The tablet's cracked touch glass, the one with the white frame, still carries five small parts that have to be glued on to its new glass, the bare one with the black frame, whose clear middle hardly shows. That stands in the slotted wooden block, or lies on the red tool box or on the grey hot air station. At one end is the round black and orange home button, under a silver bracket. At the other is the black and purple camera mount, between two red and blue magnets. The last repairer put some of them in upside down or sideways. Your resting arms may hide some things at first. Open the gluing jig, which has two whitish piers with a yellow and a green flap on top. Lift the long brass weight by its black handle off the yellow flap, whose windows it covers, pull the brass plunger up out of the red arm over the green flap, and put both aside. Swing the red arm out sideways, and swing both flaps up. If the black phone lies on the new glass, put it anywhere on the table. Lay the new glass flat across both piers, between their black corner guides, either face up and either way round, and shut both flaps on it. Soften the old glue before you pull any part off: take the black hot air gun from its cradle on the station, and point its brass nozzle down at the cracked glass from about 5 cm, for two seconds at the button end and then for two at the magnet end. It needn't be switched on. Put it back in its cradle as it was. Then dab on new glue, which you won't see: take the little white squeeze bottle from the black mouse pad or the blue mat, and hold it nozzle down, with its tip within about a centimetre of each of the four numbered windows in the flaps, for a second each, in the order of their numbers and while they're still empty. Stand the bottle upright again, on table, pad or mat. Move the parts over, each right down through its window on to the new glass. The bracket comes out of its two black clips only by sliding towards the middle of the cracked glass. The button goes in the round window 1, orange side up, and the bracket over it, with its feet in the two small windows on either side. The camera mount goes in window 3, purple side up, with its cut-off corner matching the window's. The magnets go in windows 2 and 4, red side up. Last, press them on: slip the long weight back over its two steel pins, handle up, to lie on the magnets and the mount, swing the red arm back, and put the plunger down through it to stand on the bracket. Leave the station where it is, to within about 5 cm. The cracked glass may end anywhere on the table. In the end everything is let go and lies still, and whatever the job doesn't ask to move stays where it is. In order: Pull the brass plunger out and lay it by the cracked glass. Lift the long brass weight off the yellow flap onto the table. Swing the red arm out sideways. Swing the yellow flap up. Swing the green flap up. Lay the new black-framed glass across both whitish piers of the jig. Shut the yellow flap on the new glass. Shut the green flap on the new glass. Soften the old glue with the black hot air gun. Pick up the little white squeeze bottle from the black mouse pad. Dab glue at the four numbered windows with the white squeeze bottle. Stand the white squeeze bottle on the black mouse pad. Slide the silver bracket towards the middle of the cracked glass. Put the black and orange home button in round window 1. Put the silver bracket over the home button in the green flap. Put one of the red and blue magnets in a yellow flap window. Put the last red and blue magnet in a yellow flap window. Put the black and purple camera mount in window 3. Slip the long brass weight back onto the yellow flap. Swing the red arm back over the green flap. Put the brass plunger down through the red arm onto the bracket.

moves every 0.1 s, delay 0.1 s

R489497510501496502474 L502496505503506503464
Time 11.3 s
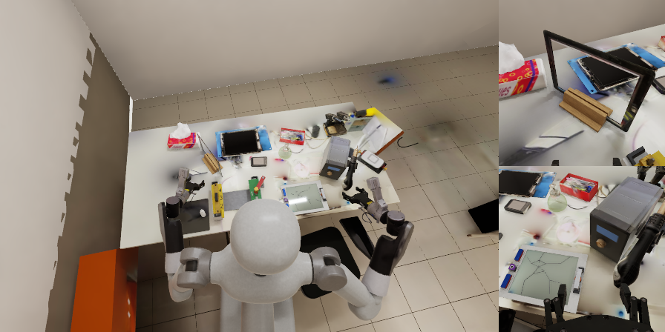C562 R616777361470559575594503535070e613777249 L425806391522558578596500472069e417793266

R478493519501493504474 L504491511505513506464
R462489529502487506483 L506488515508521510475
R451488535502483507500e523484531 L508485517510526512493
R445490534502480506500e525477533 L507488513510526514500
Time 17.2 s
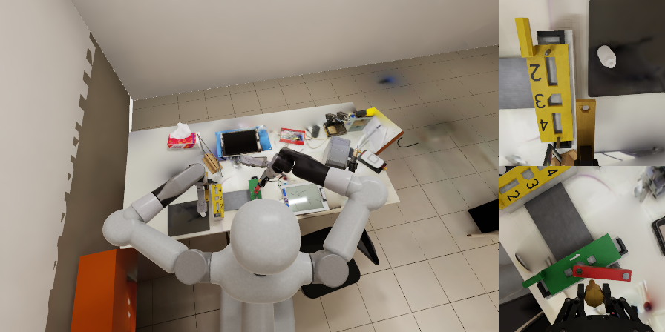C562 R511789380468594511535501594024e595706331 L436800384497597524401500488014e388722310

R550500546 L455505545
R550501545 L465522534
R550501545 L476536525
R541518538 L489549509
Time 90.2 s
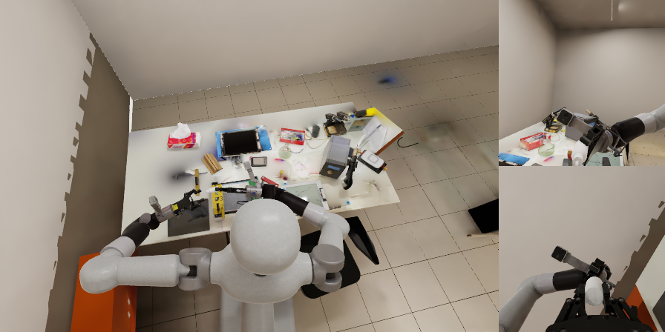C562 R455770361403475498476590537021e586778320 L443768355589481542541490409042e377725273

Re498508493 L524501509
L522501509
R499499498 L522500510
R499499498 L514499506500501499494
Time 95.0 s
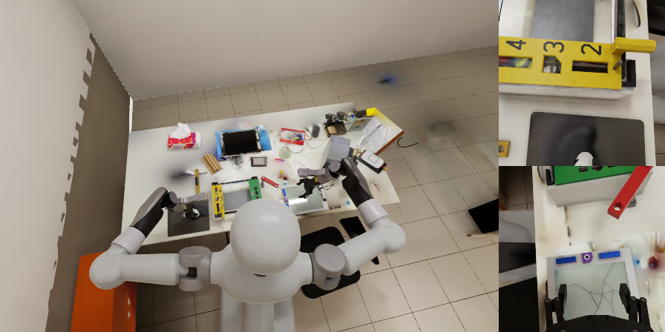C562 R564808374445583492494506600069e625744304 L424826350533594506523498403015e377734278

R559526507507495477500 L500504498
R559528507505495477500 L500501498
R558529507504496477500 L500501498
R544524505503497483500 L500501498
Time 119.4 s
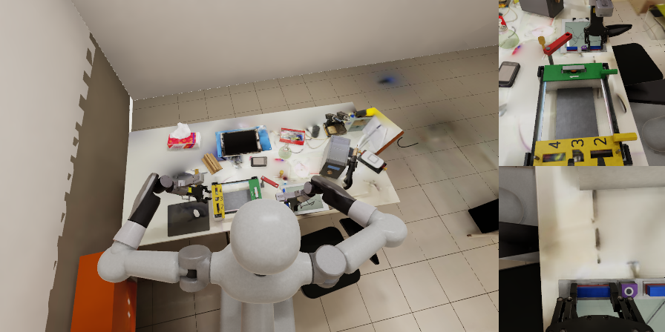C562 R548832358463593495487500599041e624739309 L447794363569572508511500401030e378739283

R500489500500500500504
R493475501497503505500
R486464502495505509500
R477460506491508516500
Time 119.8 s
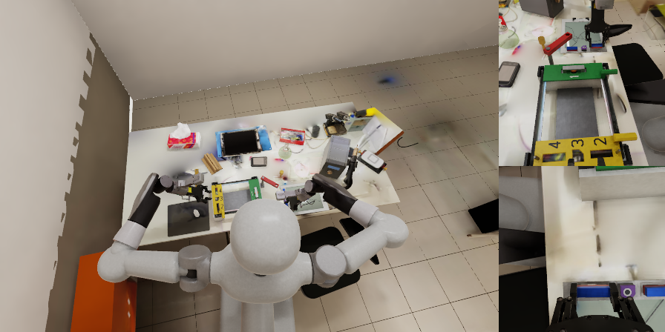C562 R545823358457590492490504599042e624739308 L447794363569572508511500401030e378739283

R468459507487511522500
R467461508486511523500e498514500 L506495501505502497500
R465463506485510523500e496517501 L512489502511503493500
R465465505484510524500 L519482499516506488500e497484489
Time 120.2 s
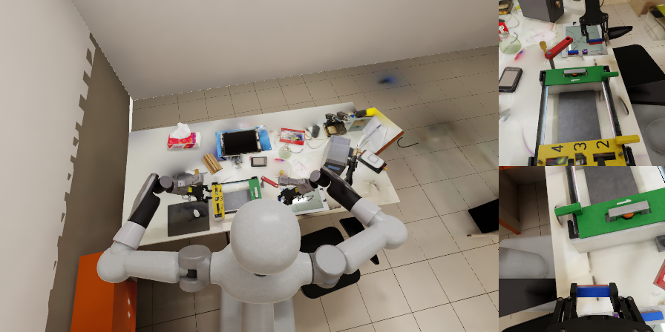C562 R533808360432572486500519598042e624741308 L448792364571569511510506401030e378738282

R466466505484509524500 L522477498519509485500
R467466506484508524500 L523474498520510484500
R467467506483507524500 L523474498520510482500
R467467506483507524500 L523476496520508481500
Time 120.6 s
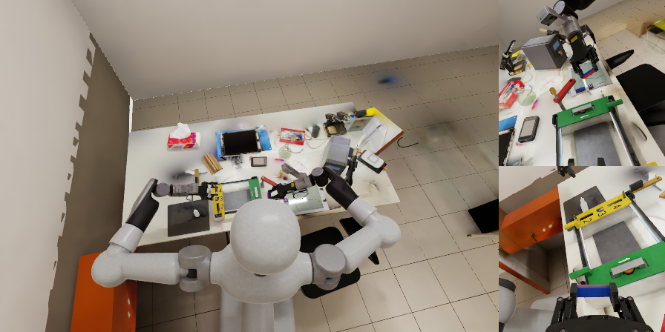C562 R519793363410539484502542591042e621747310 L458781364587547518501534406030e377735279

R467468506483506525500 L522476497519506480500
R467469507483505525500e483531505 L522475495518506480500
R467469507482505524500e481534504 L521475496518505479500
R467468506481504525500 L526481498516503481500
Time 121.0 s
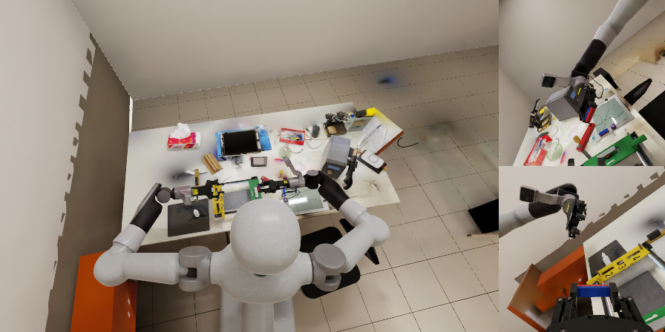C562 R504776367401496489489563577042e614758313 L468767363598509518508561422030e378740281

R468469506481504525500 L531485501513502483500
R475477504486503519500 L535493505507502490500
R482484502490501513500 L536501509502501496500
R491492502495501506500 L529501509
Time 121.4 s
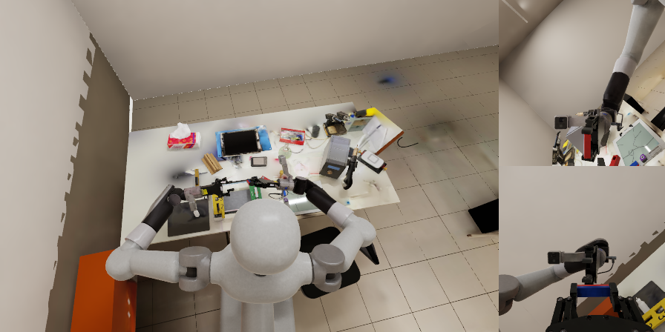C562 R495767369405469496474572564041e608767314 L479765364598493516517568428030e381750285

R496498500 L521500506e510520508
L511500502e506512503
L504500500
hold
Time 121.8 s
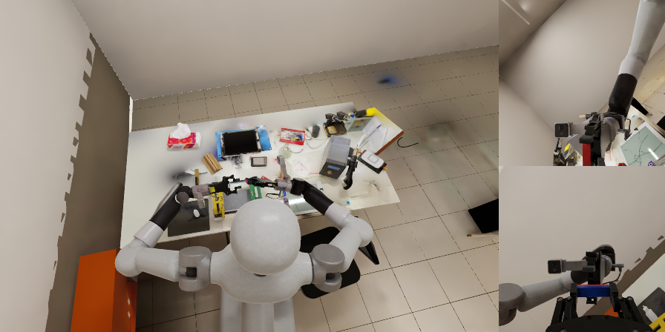C562 R493766370406466497472573563041e606769314 L486764367598491516518568429030e384757288

L501502499
hold
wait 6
L506500503
L512501505
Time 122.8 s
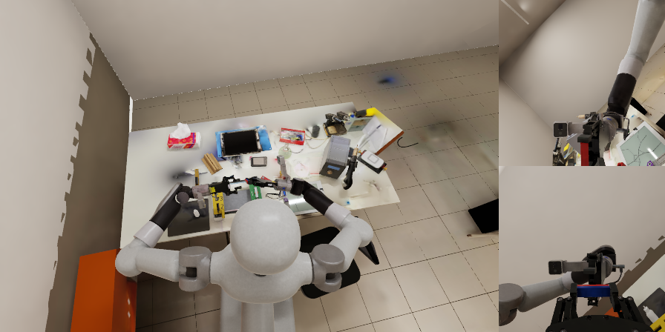C562 R493766369406466497472573563041e606769314 L486765367598492516517568429030e385757289

L514500506
L513501506
L512501505
L512501505
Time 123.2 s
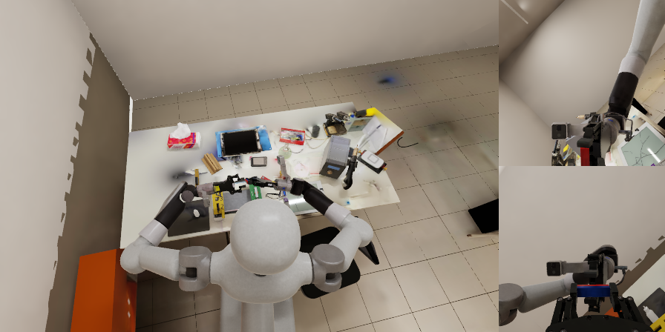C562 R493766369406466497472573563041e606769314 L492766369598492516517568429030e387761291

L507500503501501500494
L502499502501501500494
L499499501500500500488
L500500500500500500488
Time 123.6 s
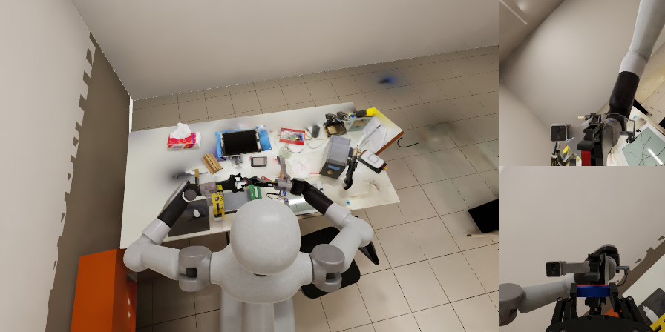C562 R493766369406466497472573563041e606769314 L494766370599492515516569429024e389762293

L500500500500500500488
L500500500500500500490
L500500500500500500492
L500500500500500500493
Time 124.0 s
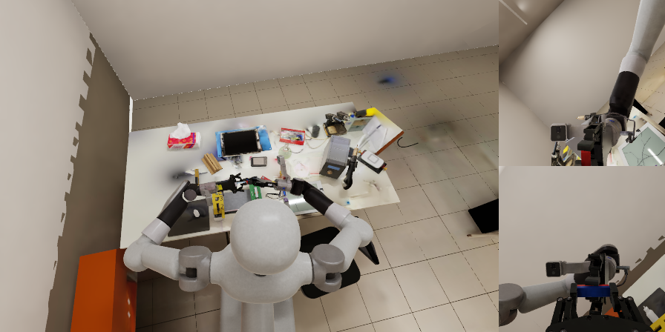C562 R493766369406466497472573563041e606769314 L494766370599492515516569429011e389762293

L500500500500500500495
L500500500500500500495
L500500500500500500504
hold
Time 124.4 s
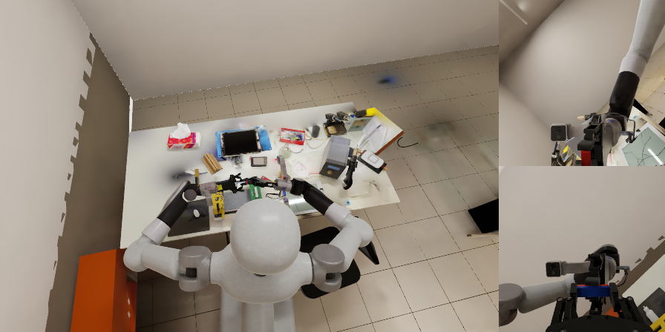C562 R493766369406466498472573563041e606769314 L494766370599492515517569429011e389762293

hold
hold
R500499500500500500514
R500500500500500500513
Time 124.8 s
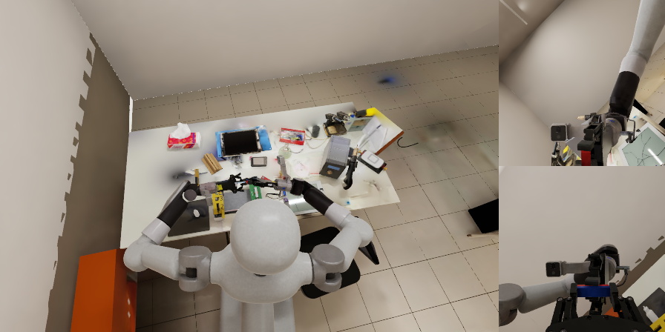C562 R493766369406466498472573563043e607769314 L494766370599492515517568429011e389762293

R500500500500500500509
hold
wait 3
R511502504 L491501498501501502500
R522503508501500499500 L483503497502502505500
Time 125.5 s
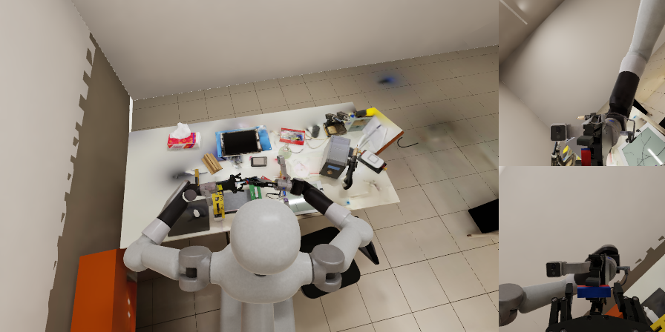C562 R494765369406465497471573562053e608767314 L493767369599493514515569429011e388761293

R530515513508498487500 L476514502505505515500
R531523515515497476500 L474524506508509524500
R533523519518498473500 L473527510510511527500
R532522517517497473500e510476505 L474526510510511527500
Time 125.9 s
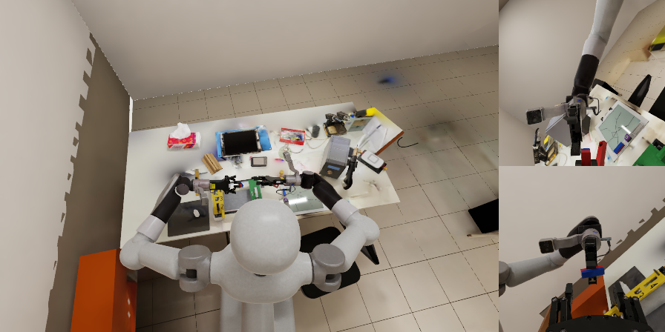C562 R505773373401488491485569571053e611761315 L484775369598517504489575435011e387757296

R533523516518497473500e509478503 L475525509509512527500
R534522516519497474500 L475525508508512527500
R537524513519496474500 L476524509507513527500
R539525512519495474500 L476523508505514528500
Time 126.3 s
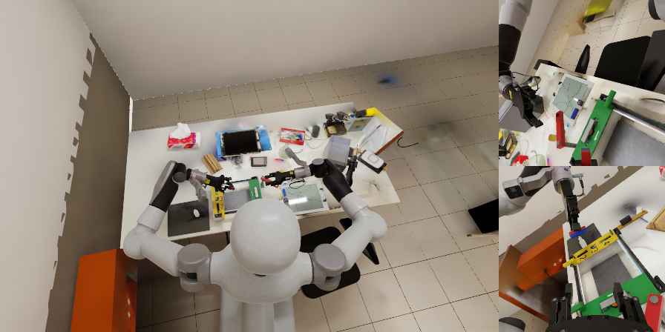C562 R518785378405530488504550587053e615752316 L473787372583556492448569449011e389752305

R539529510519493474500 L477521508504514528500e505455531
R538532507518491475500 L473521508504514529500
R534538504516488475500 L473519507504513529500
R530544502514486474500 L474518506502513529500
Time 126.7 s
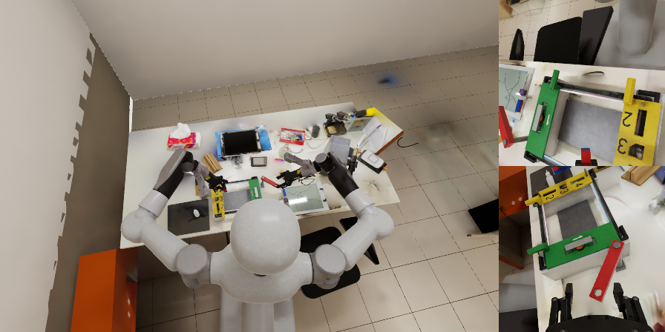C562 R534800382425566491508523597053e616745317 L462798374551584482417543466011e393738317

R520550499513484475500 L475518506500514530500e530450532
R514555496513483476500 L475517507500514531500
R508545496510486482500 L484517507500510521500
R503532496507490488500 L492520505500505511500
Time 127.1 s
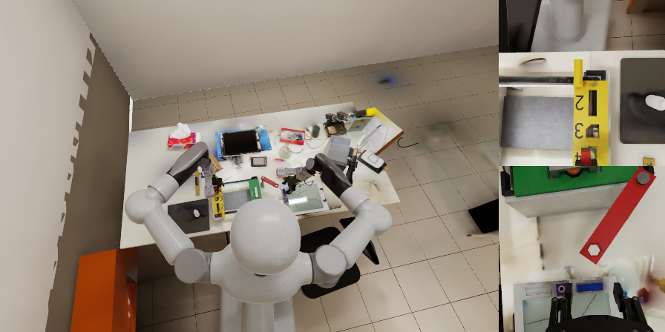C562 R544823381458590493489503599053e614743321 L452806376508597477401504484011e404721329

R501515499504495494500 L496521503500501504500e513495509
R498504498 L500520501e512493507
L497509502
L499503500
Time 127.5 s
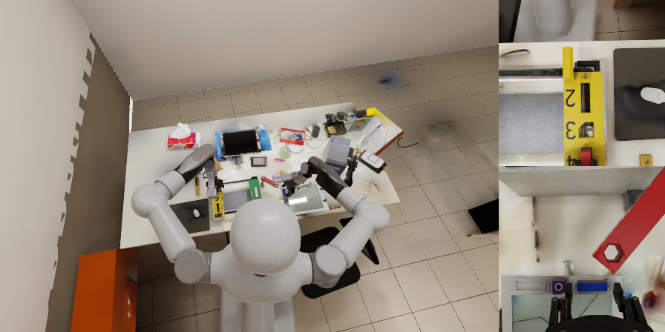C562 R545826381463593494485500599053e612743322 L451813377504597476401501485011e409720332

hold
hold
hold
hold
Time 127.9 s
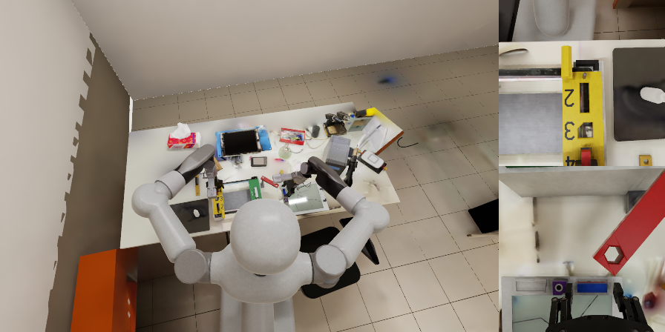C562 R544826381463593494485500599053e612743322 L451813377504597476401500485011e409719332

hold
R500503500500500500494 L500501501
R501505500500501500494 L499502503
R501508500 L499504503
R501510500 L499505501e510490505
R501512499 L500505500e511488505
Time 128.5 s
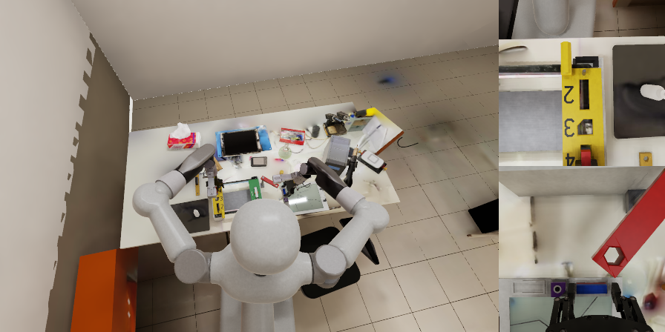C562 R544828381463593495486500599048e612744322 L451814378504597477401501485011e410719333

R501512499 L499504500
R501508499 L500504500
R501504500 L500504500
R500502500500500500494e499495502 L500504500
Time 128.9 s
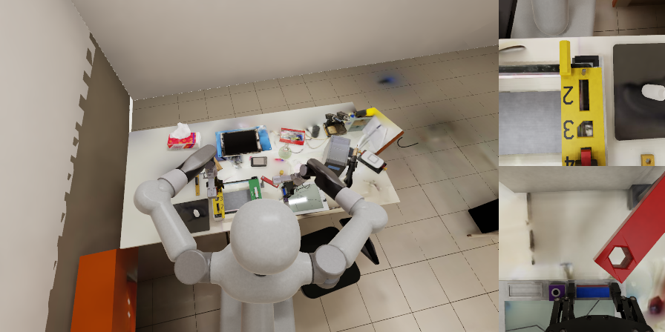C562 R544831381463593495486500599048e611745322 L451816378504597477401500486011e412717334

R501501500500500500494e500495502 L500503500
R501499501500500500488 L500503500
R500499501500500500488 L500503500
R500500500500500500488 L500503500
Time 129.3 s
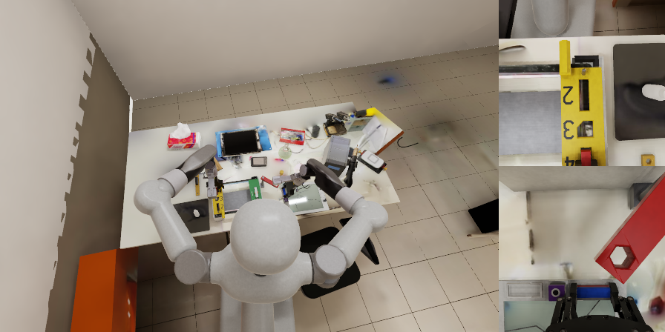C562 R545832381463593495486500599042e611744323 L451816378504597476401500486011e412717334

R500500500500500500494 L500503500
R500500500500500500494 L500502500
R500495500500500500494 L500502500
R500489500500500500504 L500503500
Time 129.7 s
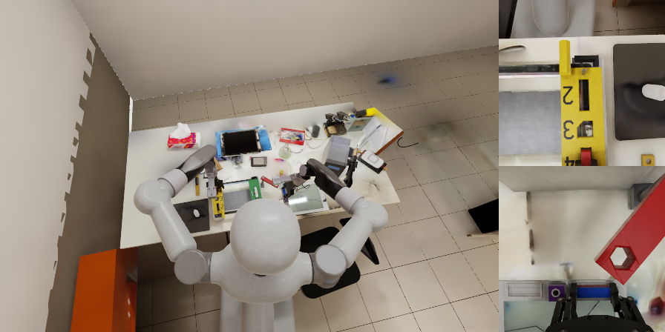C562 R544832381463593495485500599042e612744322 L451816378504597476401500486011e412717334

R499478494496505505500 L500503500
R497469489492510511500 L500503500
R496468484488514515500 L500502500e504498502
R494470480485516518500 L500502500e504498502
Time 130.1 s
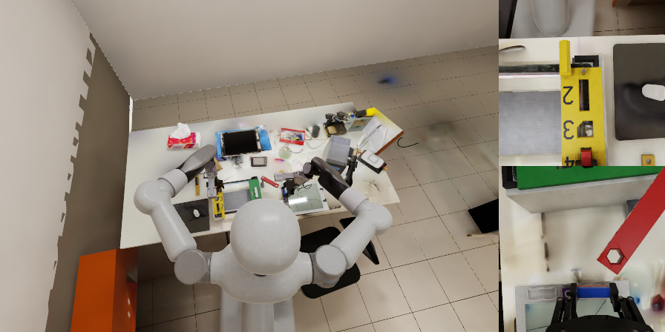C562 R542822377453588491494507600042e615742319 L451816378504597477401501486011e412717334

R492473478484516520500 L499502500
R490473479484516520500 L500503500
R483470482484514522500 L500503500
R477467486485511523500 L500502500
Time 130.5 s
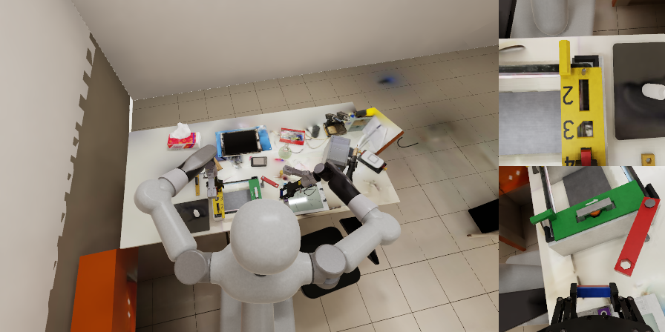C562 R535807368423563486511533594042e621745311 L451816378504597477401500486011e413716334

R471466491485509524500 L499502499
R467464494485508525500 L499502499
R463465498486506526500 L500502499
R460465500486505526500 L500503499
